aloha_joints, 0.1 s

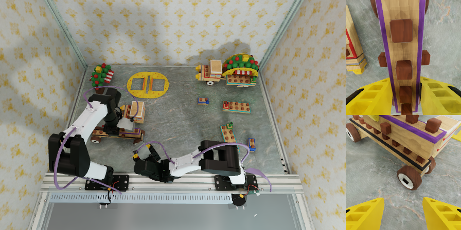R joints 86 114 58 13 43 26, 137 146 60, 71 50 -49, 61 -78 10, 50. L joints -6 83 61 -70 0 85, 228 268 107, -3 0 -100, -100 7 3, 31. Camera -165 3 954, 49 -1 -87, 0 -100 1
[-0.102, 1.453, 1.070, -1.219, 0.004, 1.481, 0.34, 1.508, 1.983, 1.011, 0.232, 0.759, 0.448, 0.54]

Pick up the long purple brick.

[-0.102, 1.453, 1.070, -1.219, 0.005, 1.481, 0.00, 1.529, 1.985, 1.024, 0.355, 0.817, 0.433, 0.54]
